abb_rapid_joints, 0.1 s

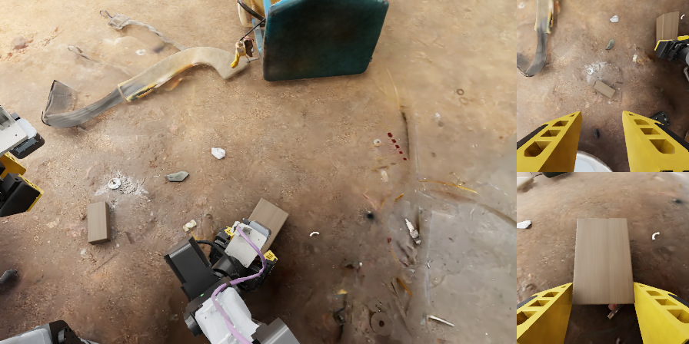R joints 51 98 36 -1 46 59, 284 -43 24, 76 -21 -62, -30 -95 -5, 69. L joints 36 79 85 -86 22 63, 234 302 245, 35 -21 -91, -49 -87 1, 48. Camera 101 -106 744, 43 12 -89, 26 -97 0
T_ROB_R: MoveAbsJ [51.3,98.4,35.6,-0.9,46.2,59.3], vmax, fine, tool0;
T_ROB_R: g_MoveTo 69.4;
T_ROB_L: MoveAbsJ [35.5,78.6,84.9,-86.2,22.2,63.2], vmax, fine, tool0;
T_ROB_L: g_MoveTo 47.8;

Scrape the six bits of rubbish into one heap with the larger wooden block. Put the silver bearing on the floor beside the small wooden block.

T_ROB_R: MoveAbsJ [47.4,93.5,35.5,-7.0,44.6,54.5], vmax, fine, tool0;
T_ROB_R: g_MoveTo 27.9;
T_ROB_L: g_MoveTo 48.4;
